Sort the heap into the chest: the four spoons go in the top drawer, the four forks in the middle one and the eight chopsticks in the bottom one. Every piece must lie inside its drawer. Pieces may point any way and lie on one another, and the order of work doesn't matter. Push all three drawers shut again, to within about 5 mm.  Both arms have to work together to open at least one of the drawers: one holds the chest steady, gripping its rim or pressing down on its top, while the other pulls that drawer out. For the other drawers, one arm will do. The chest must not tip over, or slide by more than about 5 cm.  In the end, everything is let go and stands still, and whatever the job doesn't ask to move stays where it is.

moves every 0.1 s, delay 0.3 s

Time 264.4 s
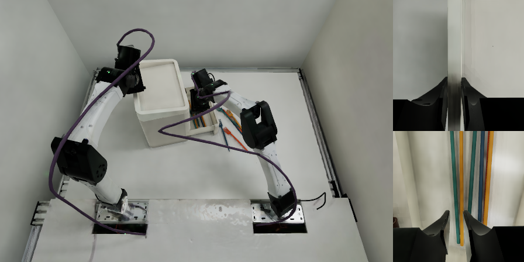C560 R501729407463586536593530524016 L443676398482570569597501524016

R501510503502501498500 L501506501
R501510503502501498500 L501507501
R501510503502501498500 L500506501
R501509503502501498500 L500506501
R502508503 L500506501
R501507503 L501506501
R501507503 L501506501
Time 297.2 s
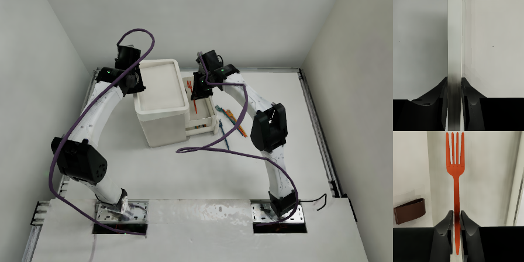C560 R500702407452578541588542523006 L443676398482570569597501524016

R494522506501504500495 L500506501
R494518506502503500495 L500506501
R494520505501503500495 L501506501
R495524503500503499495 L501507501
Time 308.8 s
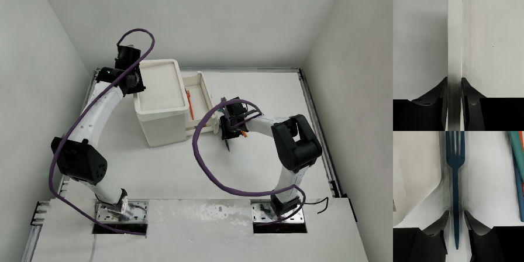C560 R537736377476589538596516523017 L443676398482570569597501524016

L500506500
R500502500 L501506500
R500503500 L501506500
R500502500500500500484 L501506501
R500502500500500500484 L500506501
R500502500500500500491 L500506501
R500503500500500500494 L500506501
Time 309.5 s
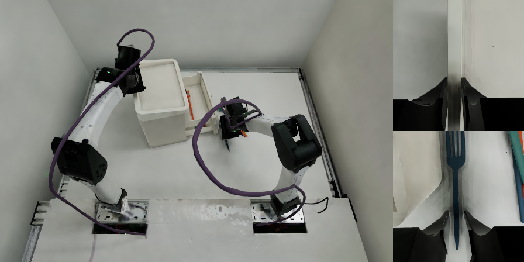C560 R537736377476589538596516523013 L443676398482570569597501524016

R500502500500500500494 L501506500
R500502500500500500494 L501506501
R502493500 L501506500
R504484501 L500506500
R508473502 L500506501
R511463503 L500506501
R508452507 L501506501
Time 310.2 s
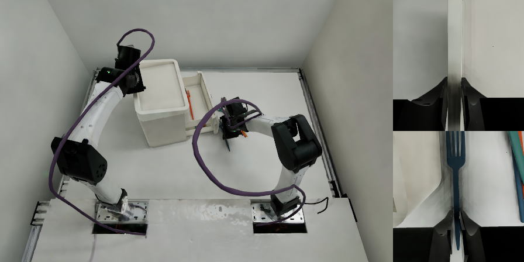C560 R537736377476589538596516523007 L443676398482570569597501524016

R504447508503499502494 L501506500
R499460504502499502494 L501506501
R498475500 L501506501
R499488498 L501506501
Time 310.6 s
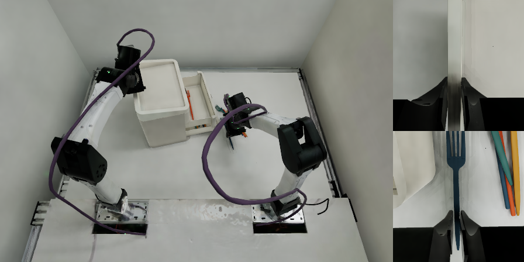C560 R541729377478590537596515522007 L443676398482570569597501524016

R498492499 L501506500
R497491502 L500506501
R496491504 L500506501
R496490504502499503494 L500506501
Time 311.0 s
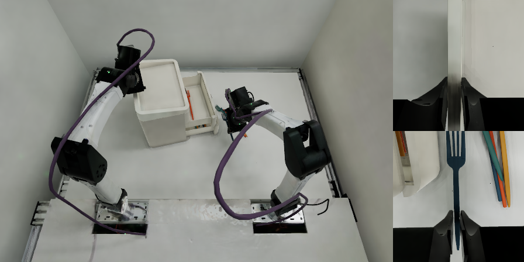C560 R541723377478590537596514523007 L443676398482570569597501524016

R495490505502499503494 L501506500
R495490505502499503494 L501506501
R496490505502499502494 L501506501
R496490505502499502494 L500506501
R496490505502499503494 L500506501
R495490505502499503494 L500506501
R495490506502499503494 L501506501
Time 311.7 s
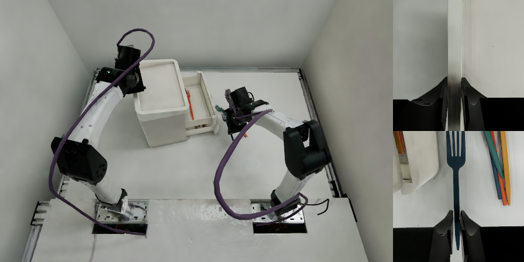C560 R541723376478591536596514523007 L443676398482570569597501524016

R495490506502499503494 L501506500
R495490506502499503494 L501506500
R495490506502500503494 L500506500
R495490506502500503494 L500506501
R495490506502500503494 L500506501
R496492504502500503494 L501506500
R496492504502500503494 L501506500
R496493504502500503494 L501506500
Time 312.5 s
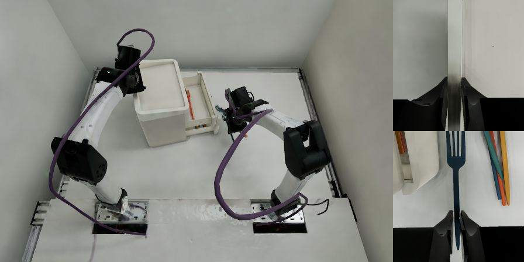C560 R541723377478591536596514523007 L443676398482570569597501524016

R496492504502500503494 L500506501
R496492504502500503494 L500506501
R496492504502500503494 L500506501
R499475520502500506494 L501506500
R501458537501500509494 L501506500
R501444553502500512494 L501506500
R500446555500499513494 L500506501
R490460544495497513494 L500506501
R480468537491496513494 L500506501
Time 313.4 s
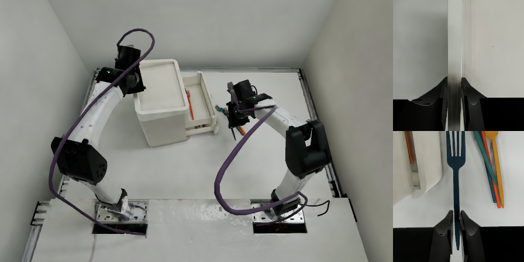C560 R542714384474588540596518522007 L443676398482570569597501524016

R469477528491496512494 L501506500
R464483521491497512494 L501506500
R462489513491498511494 L501506501
R467496505491499509494 L500506501
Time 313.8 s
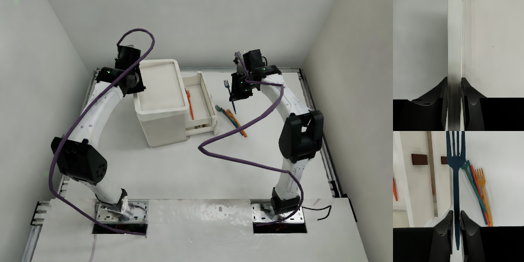C560 R541696405465582545593528522007 L443676398482570569597501524016

R461500501492499508494 L500506501
R456503497492500507494 L500506501
R449501499494500507494 L501506500
R444503495495500506494 L501506500
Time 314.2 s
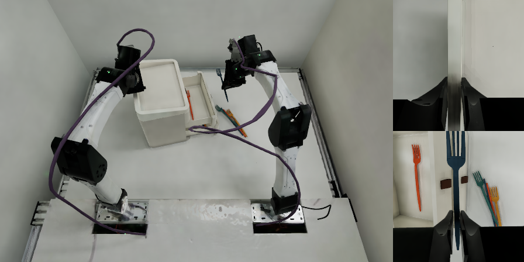C560 R533690413457579543590536523007 L443676398482570569597501524016

R445508490495501504494 L501506500
R449511487495502502494 L500506501
R454521490496503501494 L500506501
R459529493497504500494 L500506501
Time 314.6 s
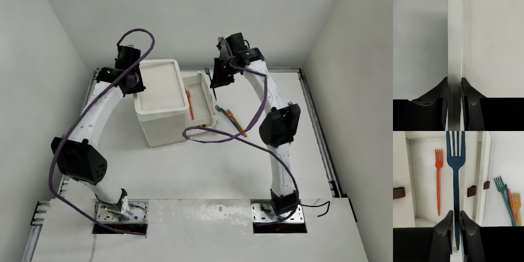C560 R519688412452578540588541525007 L443676398482570569597501524016

R468532498497504500494 L501506501
R475539501498504500494 L501506500
R480538504500504501494 L501506500
R484539505500504501494 L500506501
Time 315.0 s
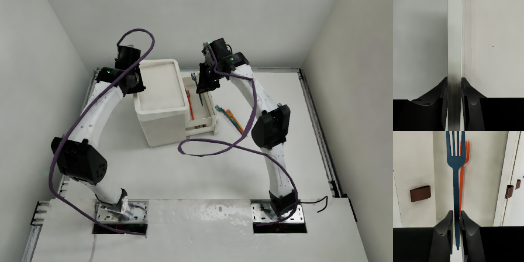C560 R505692407451579537587543525007 L443676398482570569597501524016

R486528505501503502494 L500506501
R485514507504502503494 L500506501
R487511507504502503494 L501506500
R489513504503502502494 L501506500
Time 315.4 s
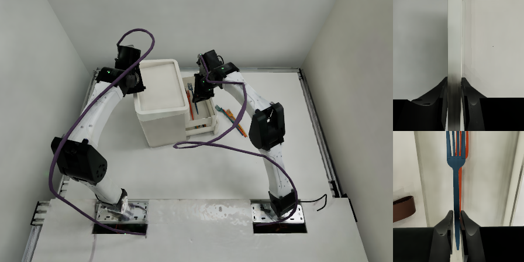C560 R502704405453582534588542521007 L443676398482570569597501524016

R490512502502502502494 L501506500
R491510502502501502494 L500506501
R491508502502501502494 L500506501
R491508502502501502494 L500506501
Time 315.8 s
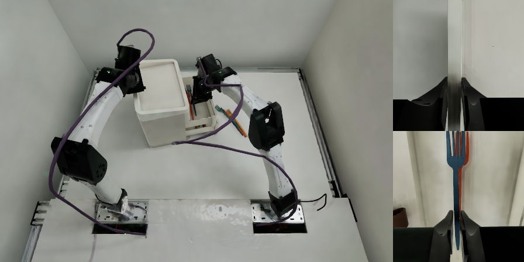C560 R500708406453581536588542521007 L443676398482570569597501524016

R492508501 L501506500
R492506500502501502514 L501506500
R492504500501501502511 L501506500
R493501501501501502510 L500506500
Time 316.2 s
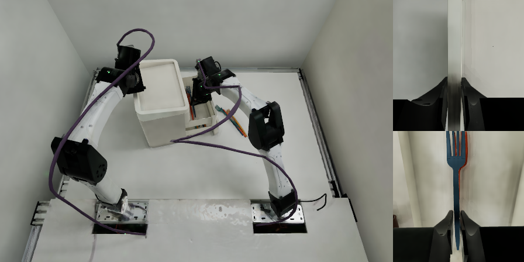C560 R500711407453580536588542521007 L443676398482570569597501524016

R493498501 L500506501
R493499501 L501506501
R493499501 L501506500
R493499501 L501506500
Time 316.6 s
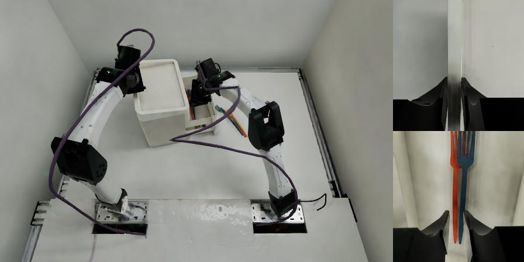C560 R499712407453580536588542521017 L443676398482570569597501524016

R493499501 L500506501
R493499501 L500506501
R493499501 L500506500
R493499500 L501506500
R493499501 L501506501
R493499501 L501506501
R493499501 L500506501
R493499500 L501506501
R493499501 L501506500
R494499500 L501506500
R495500500 L500506501
R495500500 L500507501
R496500500 L500506501
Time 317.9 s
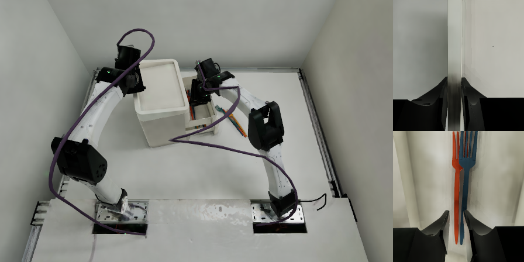C560 R499712407452580537588543521017 L443676398482570569597501524016

R496500500 L501506500
R496500500 L501506500
R496500500 L501506501
R496500500 L500506501
R496500500 L500506501
R496500500 L501506501
R496500500 L501506500
R496500500 L501506500
R496500499 L500507501
R497501499 L500506501
R499501499 L500506501
L501506500
R501502500 L501506500
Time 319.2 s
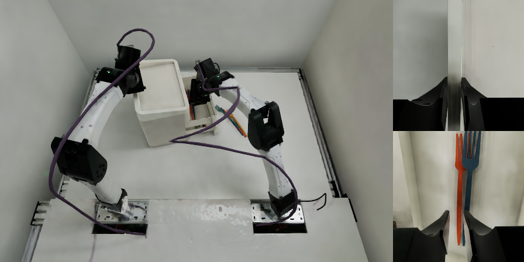C560 R498712407451579537587544521017 L443676398482570569597501524016

R501502499 L501506501
R503486500 L500506500
R505471500 L500506501
R512455502 L500506501
R518445505 L501506501
R533454505 L501506500
R548469505496500496500 L501506500
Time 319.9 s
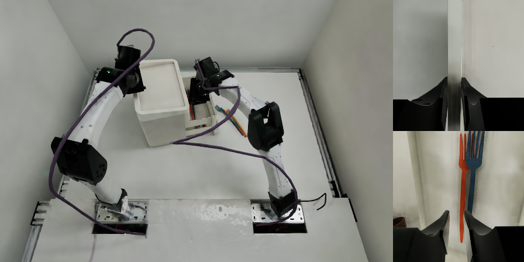C560 R497708407451578538587544522017 L443676398482570569597501524016

R557494504493499495500 L500506501
R558508503492498494500 L500506501
R549514501493497496500 L500506501
R544515496495494495500 L501506500
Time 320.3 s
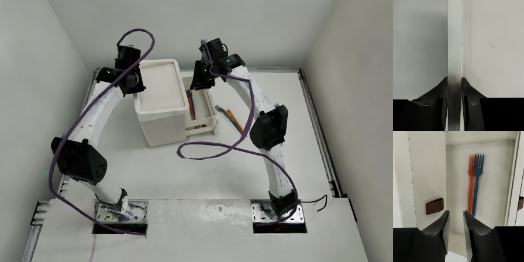C560 R504688411450574544586545522017 L443676398482570569597501524016

R543517493496492494500 L501506500
R541512491498491493500 L501506501
R539508487502489491494 L500506501
R539508484504487489494 L500506500
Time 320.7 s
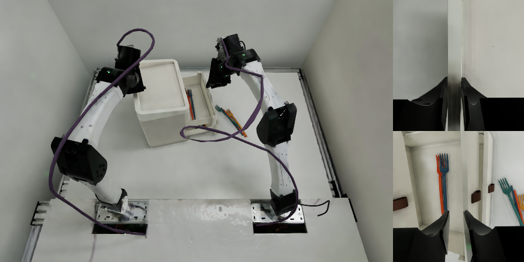C560 R520692415455579541589542518017 L443676398482570569597501524016

R534509483505487489495 L500506500
R533513486507487487500 L501506500
R533519489508487485500 L501506501
R532519491508488485500 L501506500
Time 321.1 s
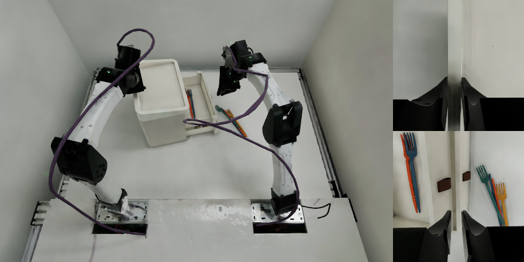C560 R531700410460585534591534523012 L443676398482570569597501524016

R533519493508488484500 L500506501
R534519494509488484500 L500506501
R533516494508489485500 L500506501
R529519495508491487500 L501506500
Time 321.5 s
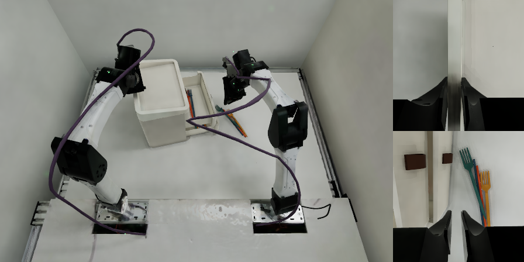C560 R538708404467589531592522533011 L443676398482570569597501524016

R524518499507492490500 L501506500
R520518501507494491500 L501506500
R517513503506495493500 L500506501
R513510504505496495500 L500507501
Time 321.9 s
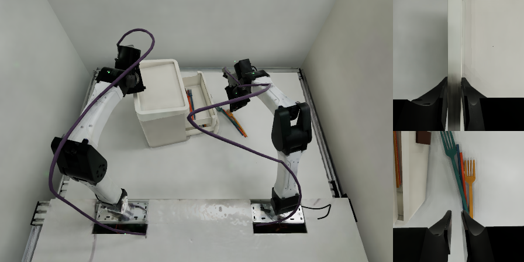C560 R546716400476592531590509542011 L443676398482570569597501524016

R510506505505497497500 L500506501
R508505505504498498500 L501507500
R508505503503499499500 L501506500
R508505502 L501506500
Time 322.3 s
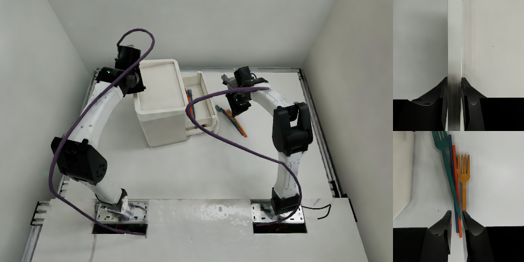C560 R548723400479592532588504547011 L443676398482570569597501524016

R508506501 L501506500
R507507501 L501506501
R507507500 L500506501
R507505500 L500506501
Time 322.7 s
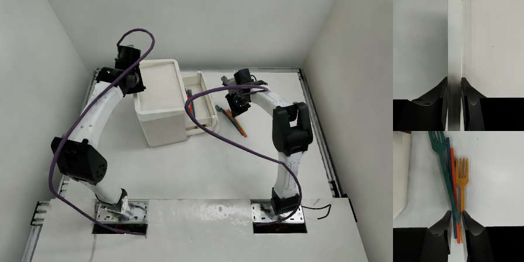C560 R548725400479591535588502547011 L443676398482570569597501524016

R507504499 L500506500
R507502499 L501506500
R507502499 L501506500
R508502498 L501506500
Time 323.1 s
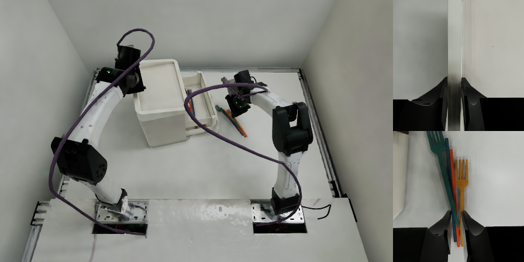C560 R548727401479591536588502547011 L443676398482570569597501524016

R508502498 L500506501
R508503498 L500506500
R508503498 L500506501
R508502498 L501506500
R508502498 L501506501
R508503498 L501506500
R508503498 L500506501
R508503498 L500506501
R508503498 L500506501
R508503498 L501506500
R507502498 L501506500
R505502497 L501507500
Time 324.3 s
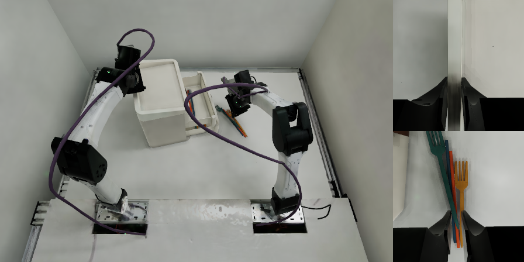C560 R548727401479591536588502547011 L443676398482570569597501524016

R502501498 L500506500
R500501497 L500506501
R500500498 L500506501
L501506500
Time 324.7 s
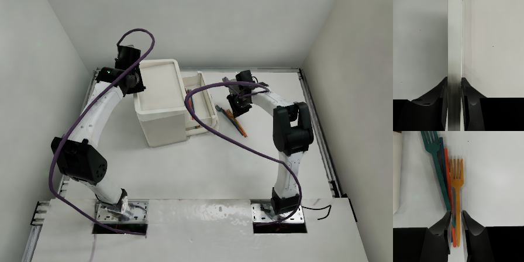C560 R550727401479591536588501547011 L443676398482570569597501524016

L501506500
L501507500
R500500498 L500506501
R500500498 L500506501
R502504497 L500506501
R504507497 L501506501
R505509497 L501506500
R505507500 L501506500
R503506504 L501506501
R501506505 L500506501
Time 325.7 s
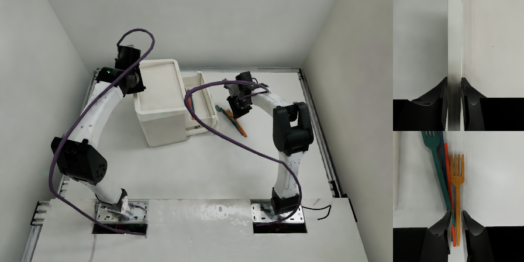C560 R551729399480592534588502548011 L443676398482570569597501524016

R499507505 L500506500
R499506505 L500506501
R499504505 L501506500
R499503505 L501506500
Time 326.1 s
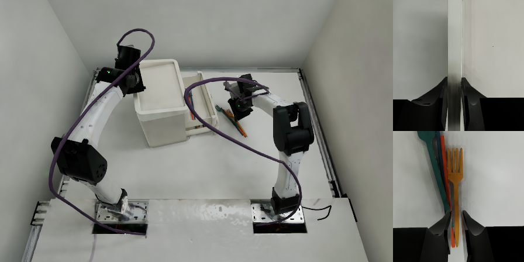C560 R552731399480592534588501548011 L443676398482570569597501524016

R499503504 L501506501
R499503503 L501506501
R500504502 L500506501
R500504502 L501506500
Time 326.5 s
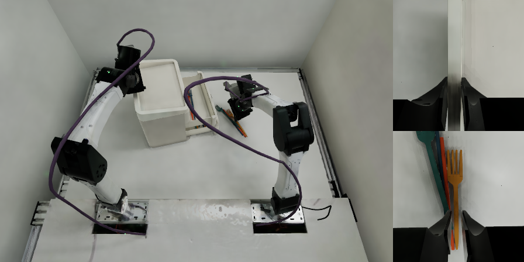C560 R552732399480592535588501548011 L443676398482570569597501524016

R500504501 L500506500
R500503501 L501506501
R500503501 L500506501
R500503501 L501506501
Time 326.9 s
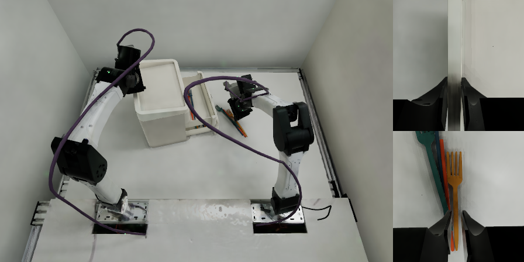C560 R552732400480591536588501548011 L443676398482570569597501524016

R500503501 L501506500
R500503502 L501506500
R500503501 L500506501
R500503501 L500506501
R500503501 L500506501
R500503501 L501506500
R501503501 L501506500
R500503501 L501506500
R501503501 L500506501
R501503501 L500506501
R500503501 L500506500
R500503501 L501506500
R500503500 L501506500
R500503501 L501506500
R500503500 L501506501
R501506501 L500506501
R501508501 L500506501
R501511501 L500506501
R501515500 L501506500
R501515499 L501506501
R501515499 L501506500
R501514499 L500506501
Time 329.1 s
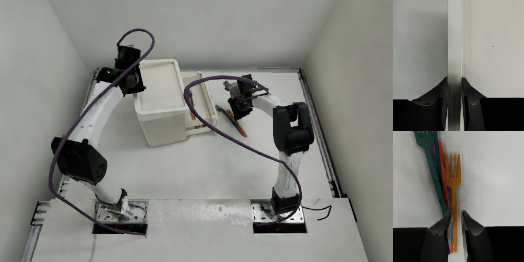C560 R552732400480591537588500548011 L443676398482570569597501524016

R501512500 L500506500
R501514500 L501506500
R501516499 L501506500
R500500500500500500500 L501506501
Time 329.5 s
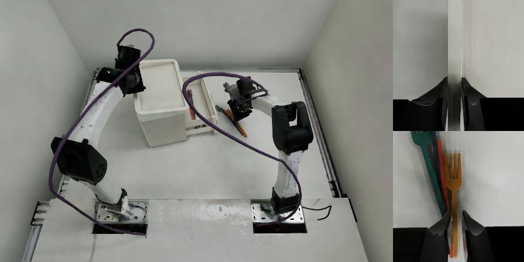C560 R552734400480591536588501548011 L443676398482570569597501524016

R500500500 L500506501
L501506501
L501506500
R500504499 L501506500
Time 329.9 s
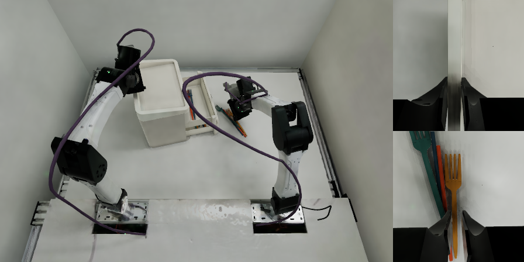C560 R552734401479590538588500548011 L443676398482570569597501524016

R500506499 L500506500
R500509499 L500506501
R500512499 L500506501
R500514499 L501506500
R500517498 L501506500
R501520497 L501506501
R501522496 L500506501
R501522495 L500507501
R502522493497500499500 L500506501
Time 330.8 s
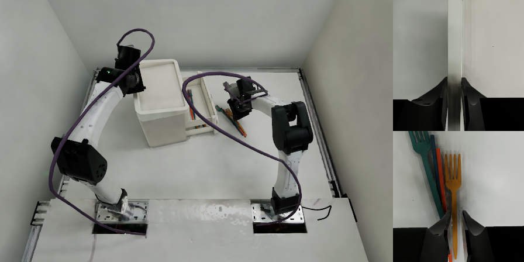C560 R551734402479589539588500548011 L443676398482570569597501524016

R502522492496500499500 L501506500
R502522490495500499500 L501506500
R500500500500500500500 L501506500
R500500500 L500506501
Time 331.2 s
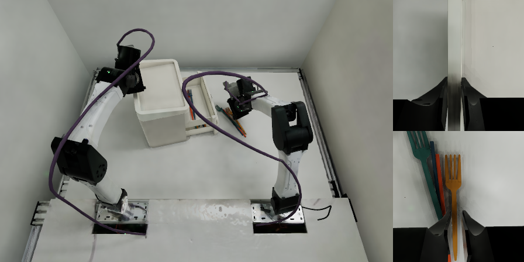C560 R551734404478588542588499548011 L443676398482570569597501524016

R500500499 L500506501
L500506501
R500500499500500500489 L501506500
R500500499500500500489 L501506500
R500500499500500500494 L501506500
